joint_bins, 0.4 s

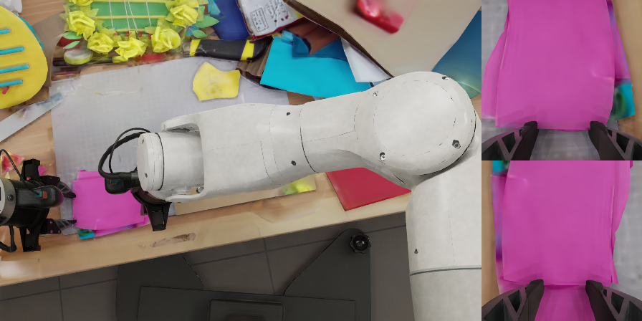R joints -4 -90 -30 -89 76 38 6, 286 168 14, -4 36 -93, 99 13 1, 35. L joints 137 36 -77 -110 -47 -10 -18, 264 309 13, 3 -37 -93, -100 -8 0, 40. Camera 142 -3 893, 23 1 -97, 0 -100 -1

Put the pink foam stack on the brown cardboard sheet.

129 128 129 127 129 129 128 108 124 129 130 126 127 128 128 122
